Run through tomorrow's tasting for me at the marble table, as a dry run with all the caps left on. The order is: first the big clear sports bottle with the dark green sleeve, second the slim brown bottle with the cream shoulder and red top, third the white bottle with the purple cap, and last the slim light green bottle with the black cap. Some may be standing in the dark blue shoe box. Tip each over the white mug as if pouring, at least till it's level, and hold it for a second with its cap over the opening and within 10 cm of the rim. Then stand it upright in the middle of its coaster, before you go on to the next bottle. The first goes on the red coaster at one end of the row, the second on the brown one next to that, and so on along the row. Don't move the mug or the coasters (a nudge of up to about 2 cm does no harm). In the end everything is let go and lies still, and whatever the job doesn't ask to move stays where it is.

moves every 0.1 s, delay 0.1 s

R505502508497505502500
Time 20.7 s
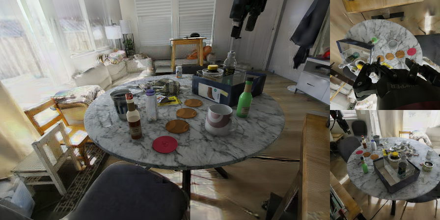C529 R554509368497598521429513430088e662424299

R510504515495510504500
R516507525491516506500
R519509531489520508500
R520510535488522509500
R520510535488523509500
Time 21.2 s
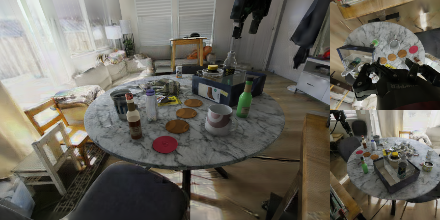C529 R560511376494599512418502443088e661423301

R520510534488524509500
R520510533488524509500
R520510533488524509500
R520509534488524509500
R519509535489524509500
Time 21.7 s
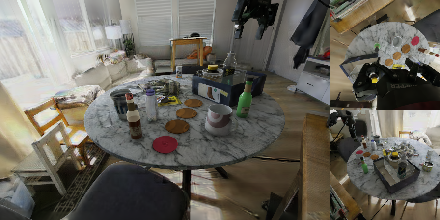C529 R569514387487599499407487466088e659422303

R518509536489524509500
R516509537488524509500
R515508538488524509500
R514508540488524508500
R514508541488524508500
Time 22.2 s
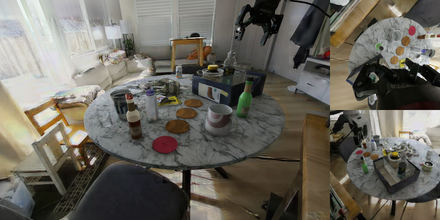C529 R577518399474596490404474497088e657421309

R514508542488524507500
R514508543488523507500
R514508543488523507500
R515508543487523508500
R515508543487523508500
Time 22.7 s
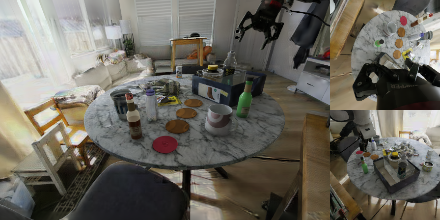C529 R584523414459590485412465531088e651419319

R516508543486523507500
R516508542486523507500
R515507541486522507500
R515507541486522508500
R515507542486522508500
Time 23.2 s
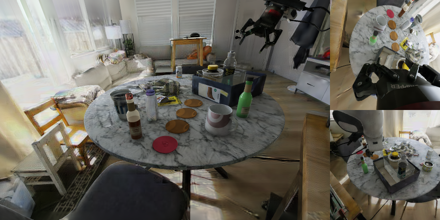C529 R591526427448584486426464557088e646420330

R516508542485523508500
R516508543485523508500
R516509543485522508500
R516509544486522508500
R516509544486522508500
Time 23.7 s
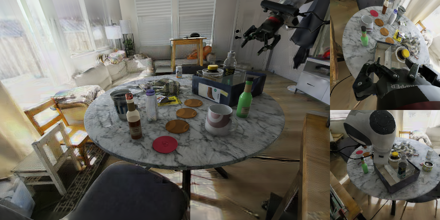C529 R597530440436576490450468580088e641422342

R516509544486523509500
R515509543485523509500
R515509543485522509500
R515509543485522509500
R514508542486521509500
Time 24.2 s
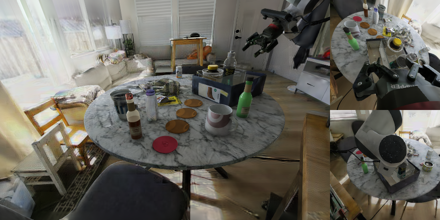C529 R603534454426568498478479595088e637427354

R510505533489516507500
R508504528491514506500
R506503525491513506500
R506501523492512506500
R506501521493511505500
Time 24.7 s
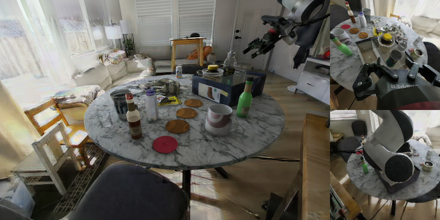C529 R607538464422563506499489599088e635431362

R504499517494508504500
R502499515495507504500
R501499514495507505500
R501500514495508505500
R502501514494508505500
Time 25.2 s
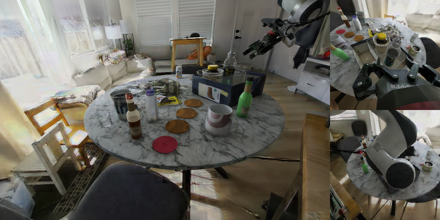C529 R608540469421561510508494599088e635433365

R502501513494508505500
R501499511496506504500
R500498509497504503500
R499496508498502503500
R499495507498502502500
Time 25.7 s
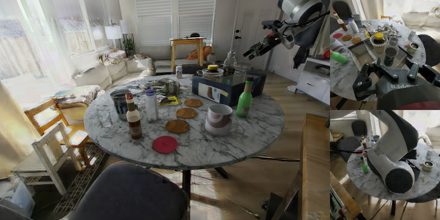C529 R609542471420559513515498599088e634434367

R499495507498502502500
R499495506498502502500
R499496505
R500498503
hold
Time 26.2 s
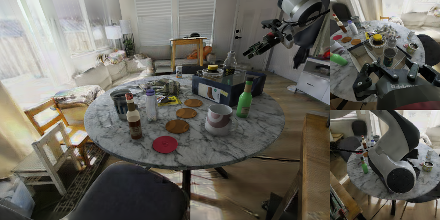C529 R609540472420558513516500599088e634435367

hold
hold
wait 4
R490505502
R481511503
R473517505
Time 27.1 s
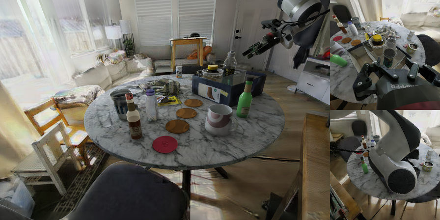C529 R607540472419557513516500599088e634435368

R471522507
R471525508
R472526509501500497500
R472526509502500497500
R473526509502500497500
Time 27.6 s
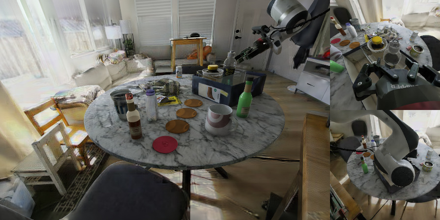C529 R596547474418556512516502599088e631438371

R477523508503500497500
R480519507503500497500
R486515506503500496500
R491511505503500496500
R496508505504500496460
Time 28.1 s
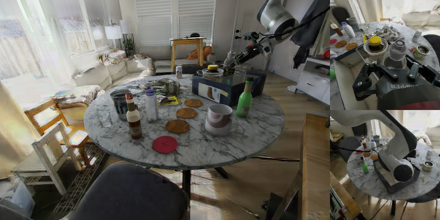C529 R587553475418556512516503599088e627442374

R498507504503500497460
R500506503503500497460
R500506502503500497460
R500506502503500497460
R501505502503500497460
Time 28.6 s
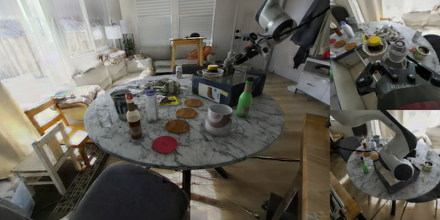C529 R586553476418556512517503599070e627442375

R503503501503499497460
R505501501503499497490
R505492501503499497490
R505482501503499497490
R505462500503499497490
R504444498502499497490
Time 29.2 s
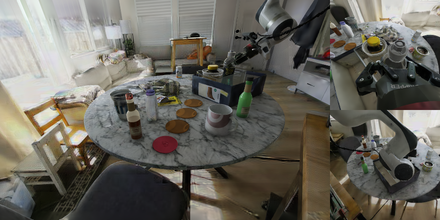C529 R587552477418556513517502599070e627441374

R503430495
R502423493
R502423491
R502425489
R502449488
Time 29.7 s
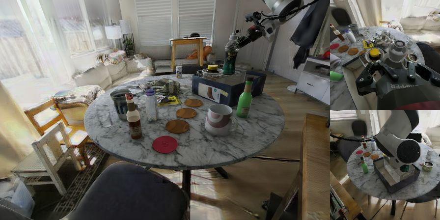C529 R587528479419557514516499599070e631434366

R502470488
R502489488
R502499489
R502501489
R501500489
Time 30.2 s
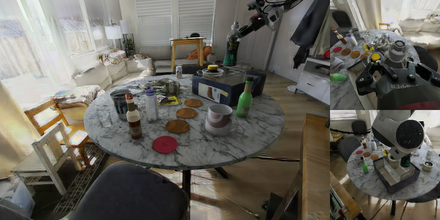C529 R587518478419557515517499599070e633430360

R501498491
R501497493
R501496495
R501496497
R500497498
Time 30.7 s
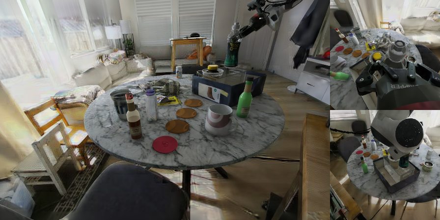C529 R588519476420558513516500599070e633430359

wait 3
R500501501
R500501502
R500501502
R500501502
R500501502
R500501502
R500501502
R500501502
R500501502
R500501502
R500501502
R499500492497499497490
R497500481494498494490
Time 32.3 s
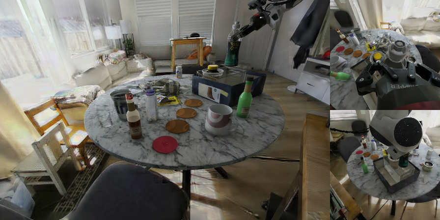C529 R588518475420558513516501599070e633429358

R494497469491496491490
R492493460489496490490
R491490453488495490490
R492490449487495490490
R493492447487495491490
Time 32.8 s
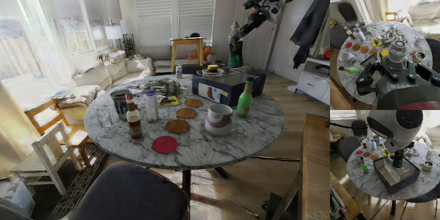C529 R586519466428569501511511599070e633427354

R493494446487496491490
R493496446487496490490
R492497446487495490490
R491498446488495490490
R491499447488495491490
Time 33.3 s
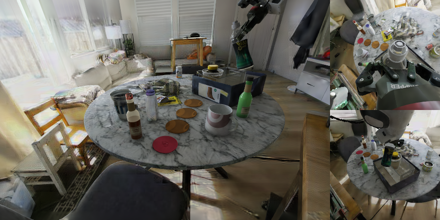C529 R583518449439578484508526596070e635424347

R491501447488495491490
R492502447488495491490
R493502447488495490490
R493503447488495490490
R493503448488495491490
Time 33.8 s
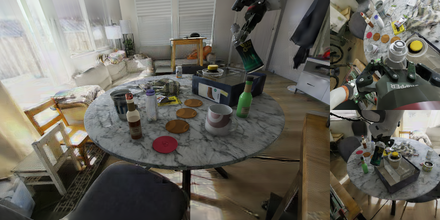C529 R580520432452582468506539592070e636423343

R494503448488496491490
R494504449488496491490
R494504449488495491490
R494505449488495491490
R493506449489495491490
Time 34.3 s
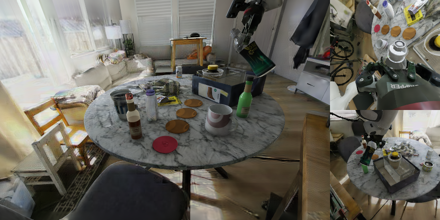C529 R578523415465581453507552585070e635422341

R492507450489495491490
R492507450490495491490
R491508451490496492490
R490509452491496493490
R489510453491496493490
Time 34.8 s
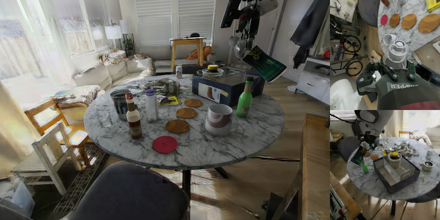C529 R574527399478578441510561578070e633422340

R488512454491496493490
R488514456491496492490
R488517457490495492490
R489521459487495490490
R489523460485494489490
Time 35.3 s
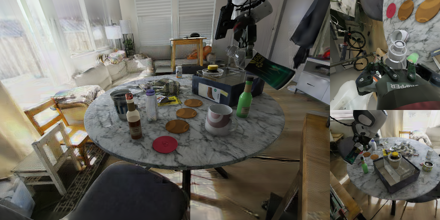C529 R569533383489573433513568572070e630423340

R490525462483494487490
R489526464482493486490
R488526467481493485490
R488524471480493485490
R489517480484495489490
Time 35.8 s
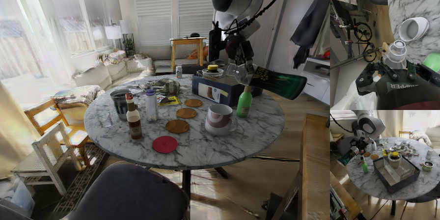C529 R567544367510558419522578558070e618429348

R490515484485495490490
R490511487486496491490
R490508487487496492490
R490507488488497493490
R491506490490497494490
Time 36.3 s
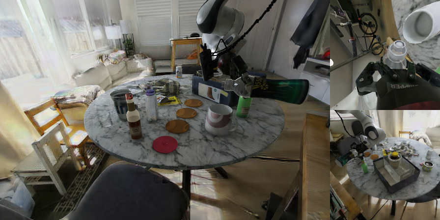C529 R566550362520545413529582549070e607437356

R492504491490498495490
R492503492491498496490
R492502492491498496490
R492502492492498496490
R492501493492498497490
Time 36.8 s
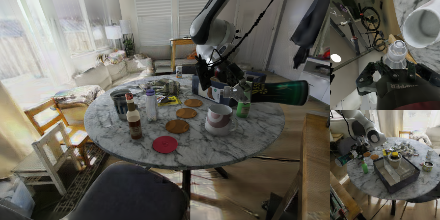C529 R565553359526536411534583544070e602443360

R493499495494499498490
R494498497495500500490
R495496498496500500490
R495494498497500501490
R495494497497500501490
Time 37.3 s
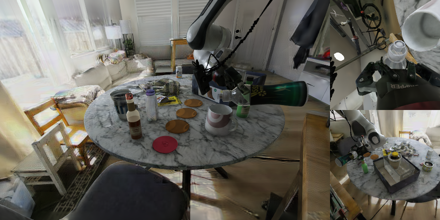C529 R565555358529532410536583542070e599446361

R495494497497500501490
R496496497497501501490
R496498498
R497499498
hold
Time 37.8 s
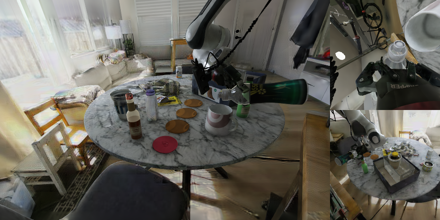C529 R564553358528531409536584540070e599446362

hold
hold
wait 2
R496495500501498507490
R490490498502497513490
R483484496503495519490
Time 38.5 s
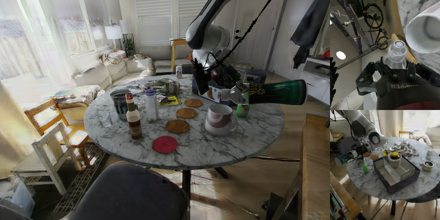C529 R563553357528530409534586539070e599446361

R478480495504494524490
R475478494506494527490
R474479493507494528490
R473480491507494528490
R473482489507494528490
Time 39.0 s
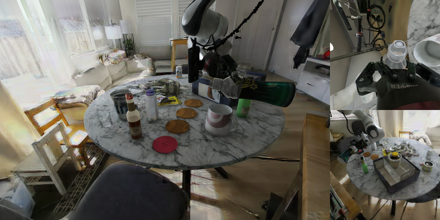C529 R553545356524539411505591542070e602441357

R471483487507494528490
R470484487506494528490
R468485486506494528490
R467486486507494528490
R466488487507494528490
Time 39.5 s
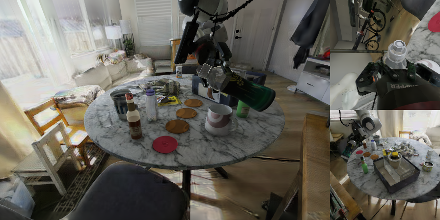C529 R539538353516550415471585544070e605436352

R466490487507494528490
R465492488506494528490
R465495489506494528490
R465499490506494528490
R464502492507494528490
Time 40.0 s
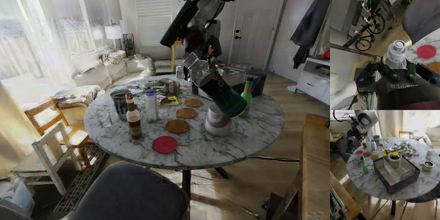C529 R524533348504556418440567543070e607433348

R464506493507494527490
R465509494507495527490
R465514495506495527490
R465519496506494527490
R465526497506494527490
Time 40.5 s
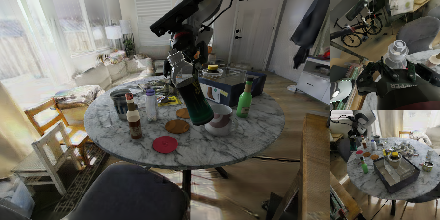C529 R510534346490559420418540540070e606433347

R465530498506494527490
R475525499505496519490
R479525500504497516490
R481524502504497514490
R481523502504498513490
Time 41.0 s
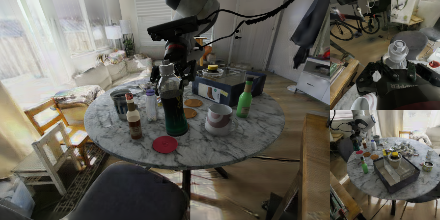C529 R500542344479557421408515535070e602437349

R484519503504499510490
R488518503504499507490
R490517503503500505490
R492516503503500504490
R493516502503500504490
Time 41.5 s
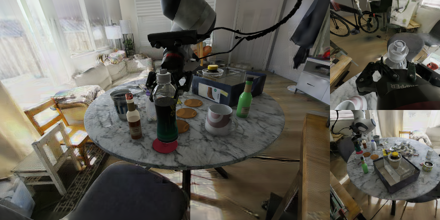C529 R496547344475556421406505533070e599439351

R493516502503500504490
R493514502503501503490
R494513503503501502490
R495513503503501502490
R496511503503501502490
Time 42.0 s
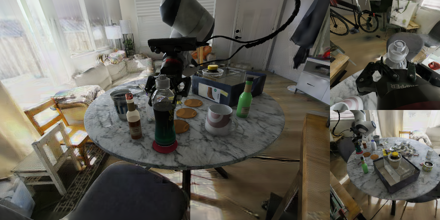C529 R495551344474555421405502532070e597441352

R497509502503501502490
R497507502503501501490
R497506502503501501490
R497505502503501501490
R497505502503501501490
